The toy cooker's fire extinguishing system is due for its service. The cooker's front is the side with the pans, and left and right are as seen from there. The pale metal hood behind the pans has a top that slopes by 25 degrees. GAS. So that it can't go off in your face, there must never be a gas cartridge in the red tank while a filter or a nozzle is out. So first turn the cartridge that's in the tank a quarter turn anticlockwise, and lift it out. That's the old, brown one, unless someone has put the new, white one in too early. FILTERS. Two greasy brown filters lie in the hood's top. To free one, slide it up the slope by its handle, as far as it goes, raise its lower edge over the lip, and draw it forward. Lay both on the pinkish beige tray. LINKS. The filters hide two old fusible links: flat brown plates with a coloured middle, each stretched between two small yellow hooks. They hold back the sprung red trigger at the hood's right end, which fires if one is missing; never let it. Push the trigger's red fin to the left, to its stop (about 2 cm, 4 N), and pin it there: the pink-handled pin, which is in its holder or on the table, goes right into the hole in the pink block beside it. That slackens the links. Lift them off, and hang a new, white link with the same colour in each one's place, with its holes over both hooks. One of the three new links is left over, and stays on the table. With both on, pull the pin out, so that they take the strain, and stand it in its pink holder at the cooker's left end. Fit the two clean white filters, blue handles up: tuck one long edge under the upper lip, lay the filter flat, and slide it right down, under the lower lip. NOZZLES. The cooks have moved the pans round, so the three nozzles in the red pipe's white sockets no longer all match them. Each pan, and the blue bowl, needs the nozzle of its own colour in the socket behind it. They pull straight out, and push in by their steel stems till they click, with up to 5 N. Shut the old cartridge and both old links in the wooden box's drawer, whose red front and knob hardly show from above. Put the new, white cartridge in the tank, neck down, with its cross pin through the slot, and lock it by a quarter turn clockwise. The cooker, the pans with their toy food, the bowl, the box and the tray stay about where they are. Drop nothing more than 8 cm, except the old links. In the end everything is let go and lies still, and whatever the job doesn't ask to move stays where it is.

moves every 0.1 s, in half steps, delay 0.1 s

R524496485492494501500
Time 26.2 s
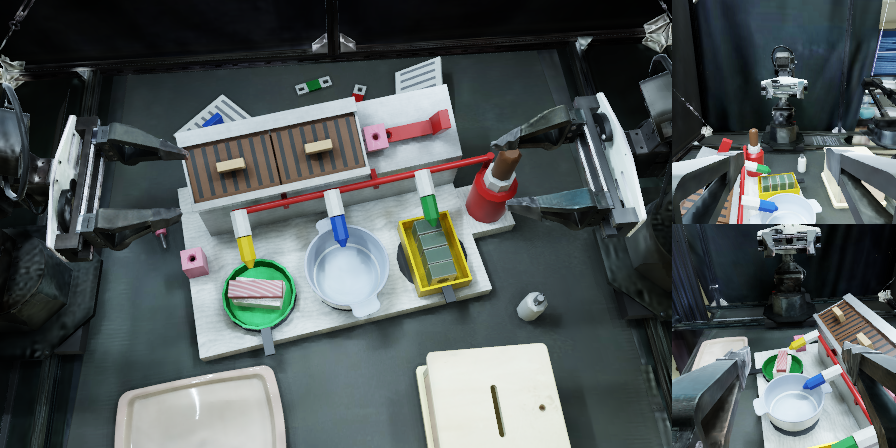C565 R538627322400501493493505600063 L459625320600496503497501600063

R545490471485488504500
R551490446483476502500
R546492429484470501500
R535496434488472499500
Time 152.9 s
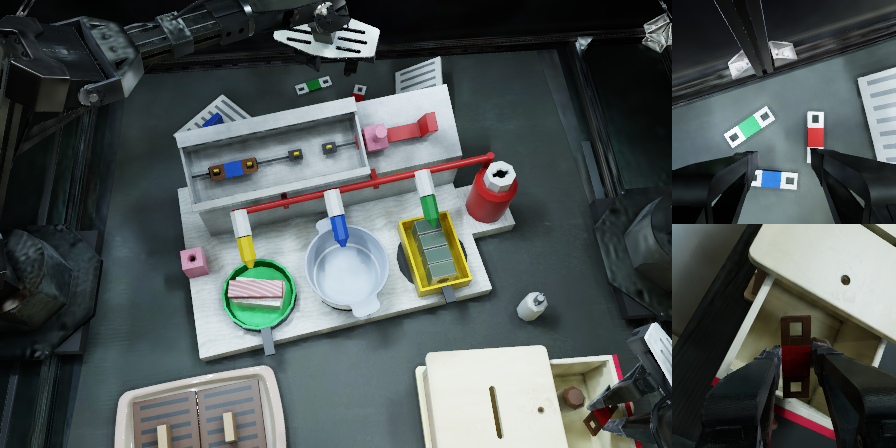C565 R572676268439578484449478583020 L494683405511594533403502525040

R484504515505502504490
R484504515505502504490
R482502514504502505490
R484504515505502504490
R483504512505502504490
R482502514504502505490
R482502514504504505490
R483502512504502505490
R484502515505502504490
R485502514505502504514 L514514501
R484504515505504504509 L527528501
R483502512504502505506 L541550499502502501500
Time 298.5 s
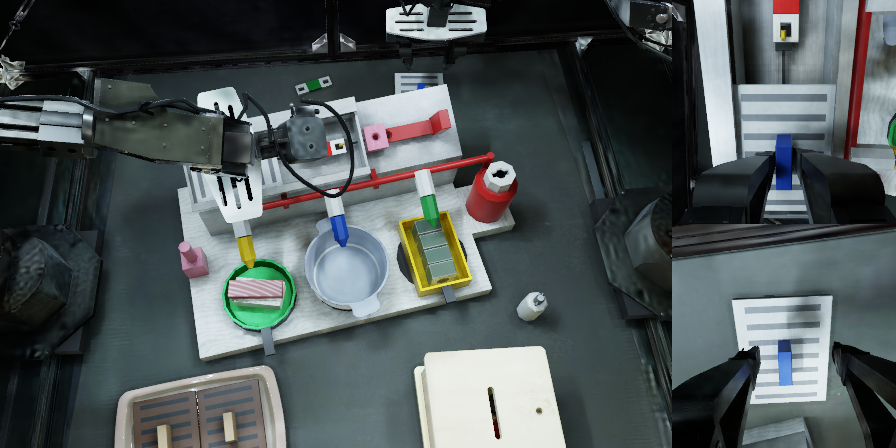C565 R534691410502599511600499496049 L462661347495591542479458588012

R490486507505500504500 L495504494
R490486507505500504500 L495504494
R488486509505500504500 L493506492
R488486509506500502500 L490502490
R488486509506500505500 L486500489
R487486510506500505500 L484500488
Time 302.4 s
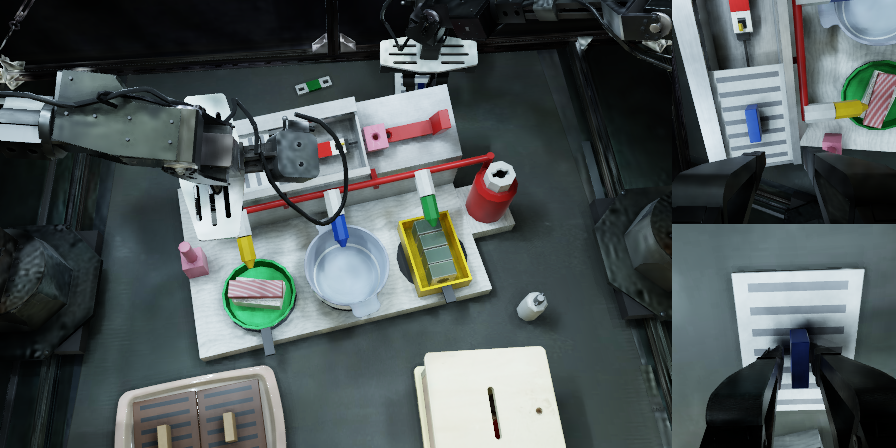C565 R531700404500599515600500497012 L460650331496595529491470595029

R493496502503502502489 L494464428480518497500
R493496500503500502489 L495466434481518495500
R494496501503500502489 L493470430481518495500
R492496501 L491472426478520496500
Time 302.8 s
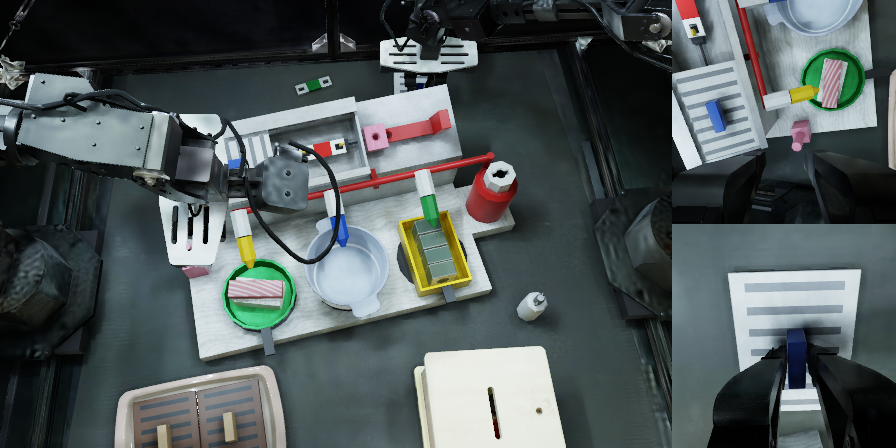C565 R531700404500599515600500497012 L459646320498598519501481598029

R494498501 L492472434481518495500
R492496501 L492474428480520497500
R493496502 L491474426478520496500
R494496501 L493478437482518497500
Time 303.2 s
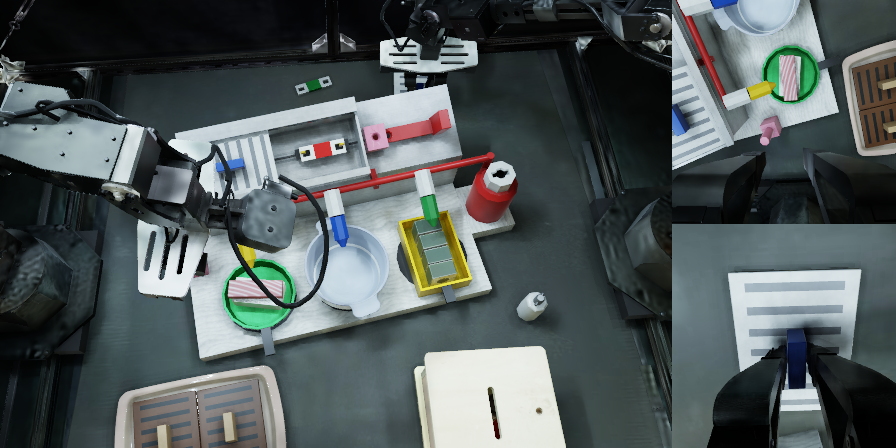C565 R531700404500599515600500497012 L457644307499600507513493599029

R492484504 L493478450484514495500
R492468511 L495480456485512496500
R491458516 L497482470488508496500
R487446520504500505490 L500484483494506495500
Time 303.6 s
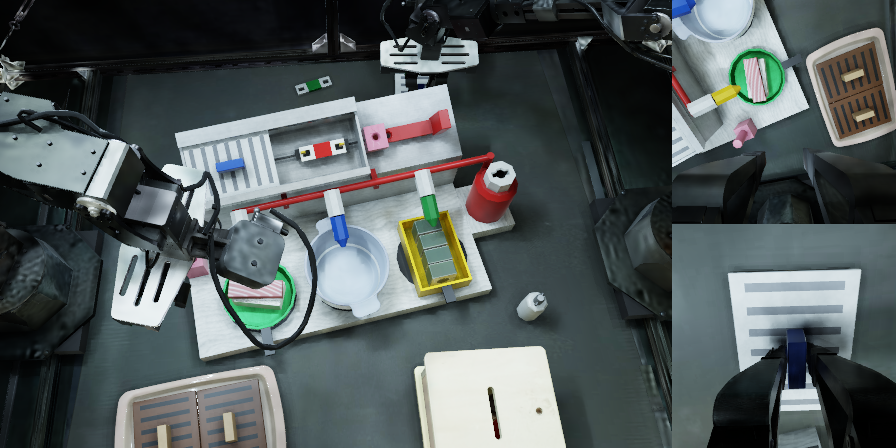C565 R532699403502599513600498497012 L456643299499600499520501598029

R484426528506490505490 L504486495
R483410532508482506490 L505486496
R481396528511474506490 L504488498
R477388523511470506490 L504486498
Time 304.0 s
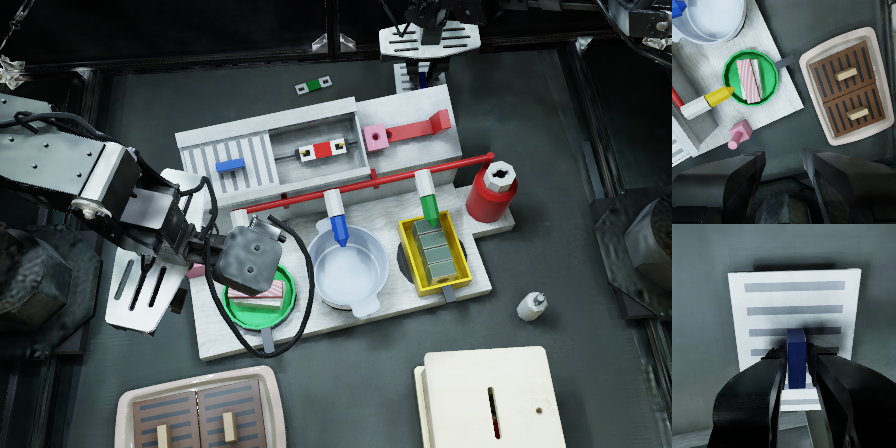C565 R532691405502599513600497508012 L456643299500600499521501598029

R478396519510474507490 L504488498
R476396512510474507490 L502488497
R474394505510470507490 L504488498
R473398502511472506490 L504488498
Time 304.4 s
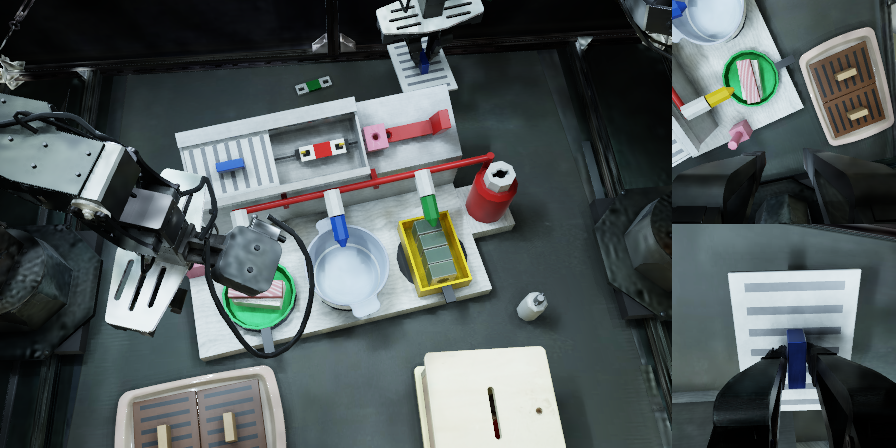C565 R530676406499599514596497529012 L456642299500600499521501598029

R470398493510472507490 L504488498
R466396485508470506490 L504488498
R466402485510472507490 L504488498
R465402476511470506490 L504490498
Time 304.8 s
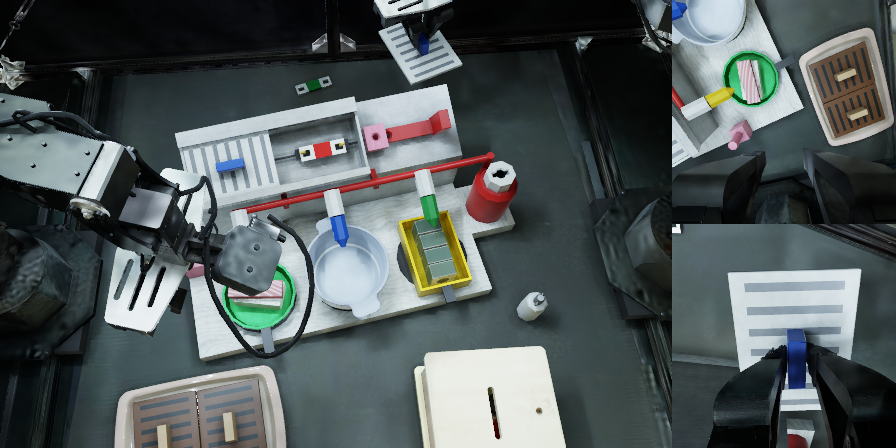C565 R526664403498599514589496546012 L456642299500600498521502598029

R463400472511468506490 L504490498
R465406473510472507490 L504490498
R463408467510472507490 L501490498
R461408463508470506490 L501492498
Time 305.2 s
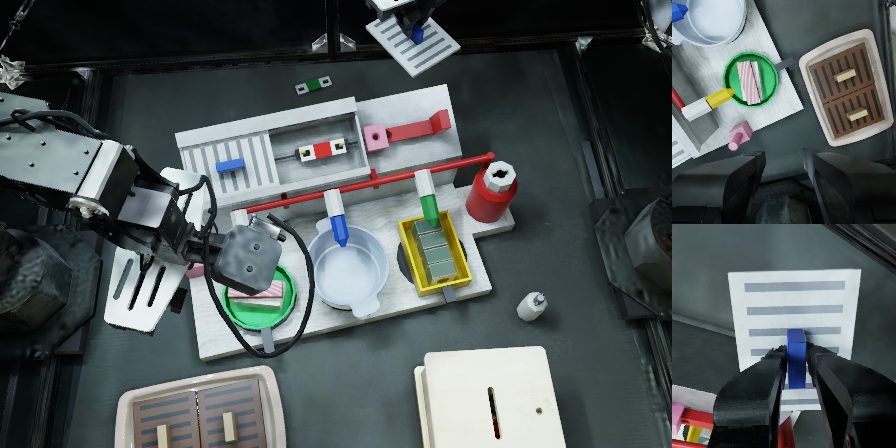C565 R522654398496599514579494561012 L456642299501600498521502598029

R463412462508472506490 L501492498
R461418455507470508490 L501492498
R460422450507468508490 L501492498
R462428454508472509490 L501492498
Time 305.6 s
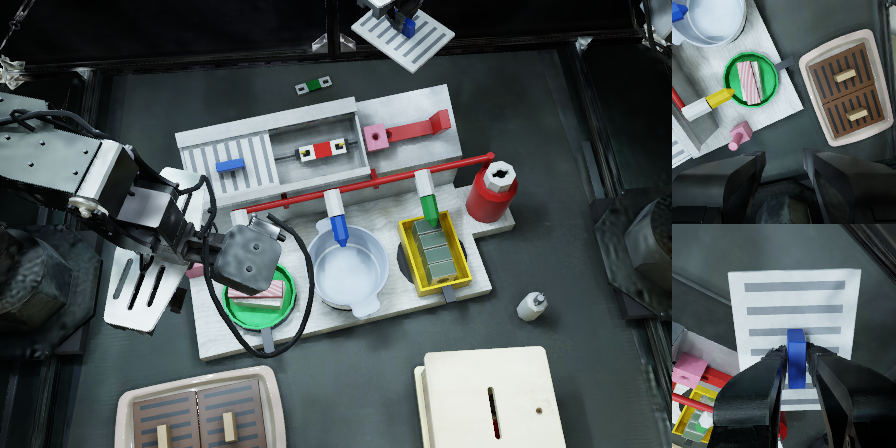C565 R517645391494599514567494574012 L456642299501600498521502598029

R460434447508472506490 L501492498
R456436442508470506490 L503492500
R458444446508472506490 L501492498
R458462440506470505490 L501494498
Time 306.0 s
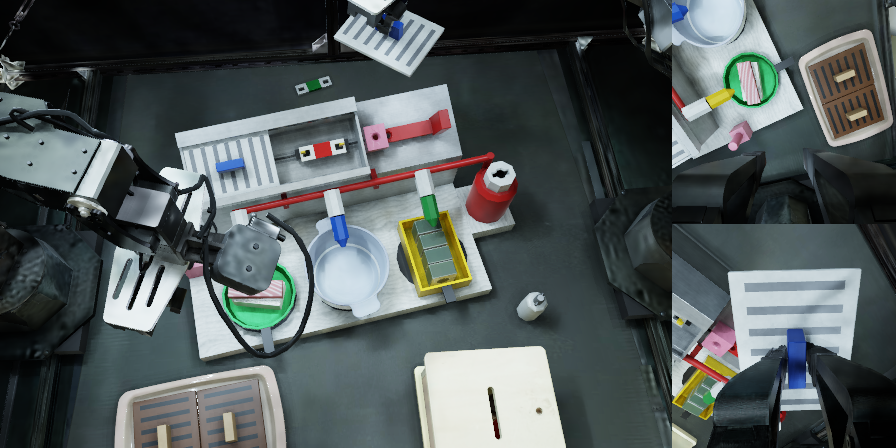C565 R510637380491599514550492586012 L456642299501600498521502598029

R457466437506468505490 L501496498
R458472440505472504490 L501494498
R457482437505472504490 L501494498
R455492433505470504490 L503494500
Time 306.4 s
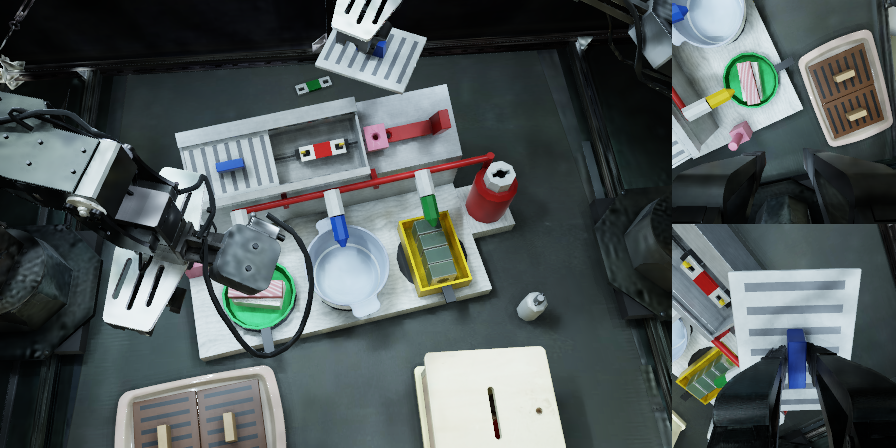C565 R505636370490599513535491593012 L456642299501600498521502598029

R458494440504472505490 L503496500
R458502440505470506490
R459512439505468506490
R462516444504472505490
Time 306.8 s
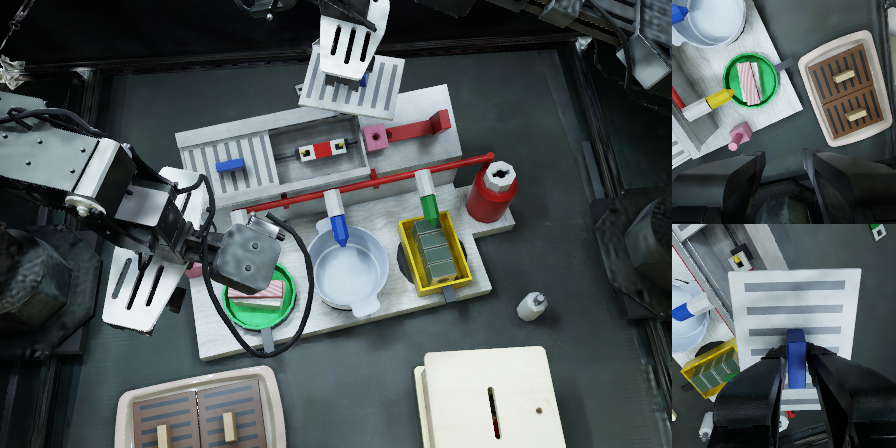C565 R499638360487598512516490598012 L456641299501600498521502598029

R467530447503472502490
R471538455503474502490
R474538458503474502490
R480524467502482504490
